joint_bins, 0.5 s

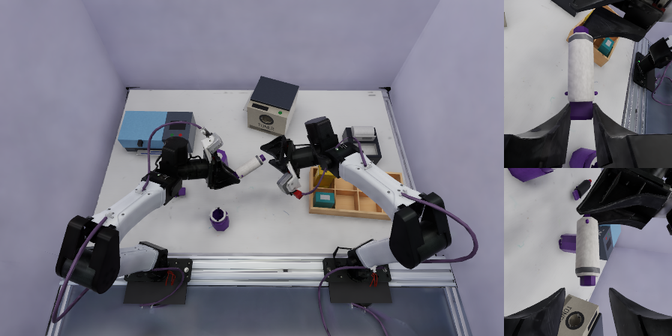R joints 27 82 58 -24 -51 -117, 293 -33 195, 4 89 -46, 26 43 86, 60. L joints -19 71 36 8 52 -3, 245 69 164, 23 -93 -27, -84 -34 43, 28. Camera -150 10 957, 47 1 -88, 0 -100 -1

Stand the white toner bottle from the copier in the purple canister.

136 134 126 142 133 136 177 128 128 128 127 128 128 0
